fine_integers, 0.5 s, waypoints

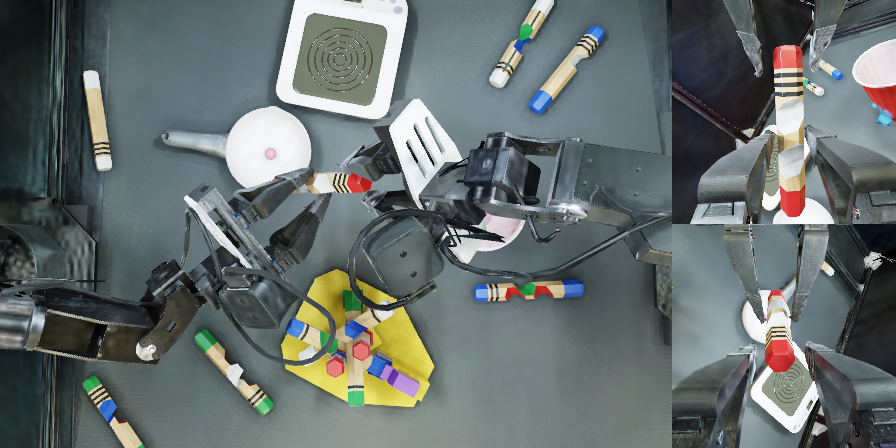R 90 7 255, 8 72 -69, 70 45 56, 35. L 89 55 215, 64 -74 -19, -70 -46 -55, 22. Camera 7 -5 863, 7 6 -100, 0 -100 -6
9047,664,25495,-10669,-24739,-11109,3499,8880,5478,21452,17282,-15227,18795,2177

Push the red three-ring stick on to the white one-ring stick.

8978,592,25355,-10617,-24740,-10902,0,8809,5459,21381,17313,-15229,18804,0
